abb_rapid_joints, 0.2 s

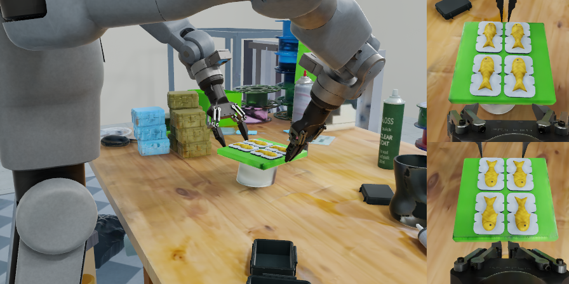R joints -143 -54 94 73 47 -4 -63, 524 -86 95, -14 49 -86, 96 27 0, 10. L joints 121 46 -66 -104 -81 16 23, 473 88 91, 16 -52 -84, -96 -29 1, 81. Camera -40 -910 413, 39 88 -27, 91 -41 -1
T_ROB_R: MoveAbsJ [-142.7,-54.0,94.0,72.7,47.0,-3.6,-63.4], vmax, fine, tool0;
T_ROB_R: g_MoveTo 9.9;
T_ROB_L: MoveAbsJ [121.0,45.9,-66.1,-103.6,-81.3,16.4,22.8], vmax, fine, tool0;
T_ROB_L: g_MoveTo 81.0;

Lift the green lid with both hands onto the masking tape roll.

T_ROB_R: MoveAbsJ [-143.4,-55.3,94.7,72.0,47.9,-3.3,-63.3], vmax, fine, tool0;
T_ROB_R: g_MoveTo 9.7;
T_ROB_L: MoveAbsJ [121.1,45.6,-66.2,-102.7,-80.9,15.3,23.6], vmax, fine, tool0;
T_ROB_L: g_MoveTo 79.8;
